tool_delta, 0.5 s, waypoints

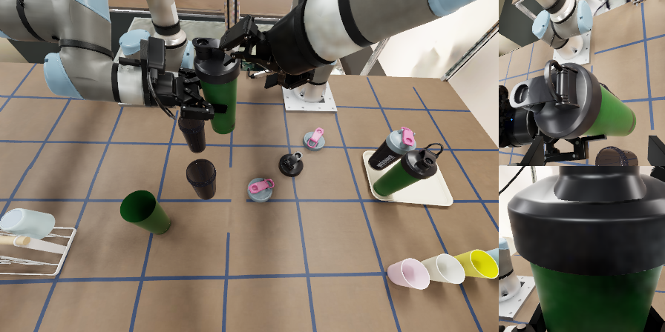R -39 358 397, 95 26 19, 20 1 -98, 78. L 10 252 345, -51 72 47, 84 53 9, 88. Camera 709, 5 86 50, 100 -6 0

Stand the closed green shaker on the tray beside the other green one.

R500500500500500500459 L444581604544552391499
